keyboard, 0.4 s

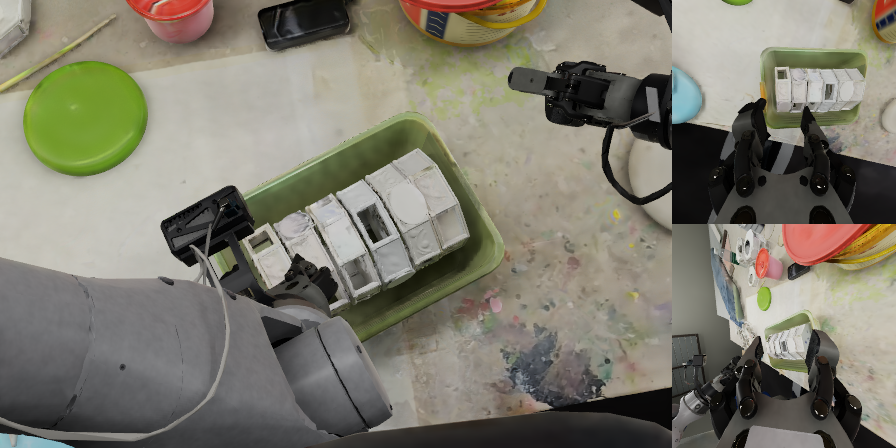R 187 764 332, -70 57 43, 68 72 15, 61. L -57 801 152, -15 86 49, 87 -12 47, 44. Camera 1027, 0 97 25, 100 0 0

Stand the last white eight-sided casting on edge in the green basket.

esc
